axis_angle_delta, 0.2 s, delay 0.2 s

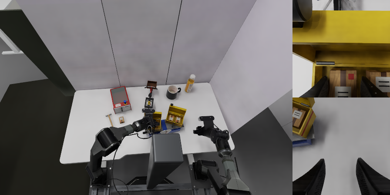R 212 -325 177, 52 2 -86, 3 -100 -1, 40. L 302 -4 94, 39 -6 -92, -14 -99 0, 41. Camera -127 34 1072, 55 -3 -84, -5 -100 0

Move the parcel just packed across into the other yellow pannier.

right rotation: -0.30 0.92 0.25 0.1; gripper: 4.0
left position: 0.0 0.0 3.5; rotation: 0.50 0.73 0.46 0.4; gripper: 4.0
